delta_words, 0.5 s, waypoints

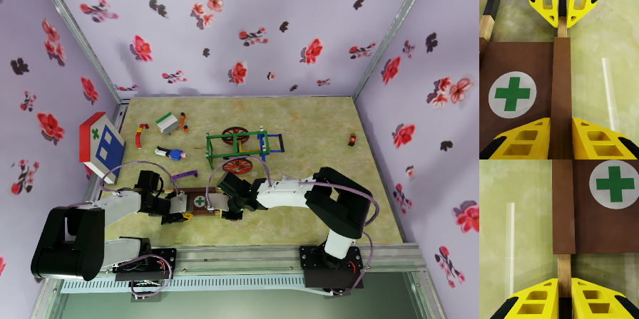R -61 830 265, -50 87 0, -3 -2 100, 10. L -182 824 260, 72 69 5, 4 2 -100, 17. Camera 847, 0 86 50, 100 0 0

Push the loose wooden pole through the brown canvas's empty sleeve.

R right 2 tipaway 0 close 2 L close 4
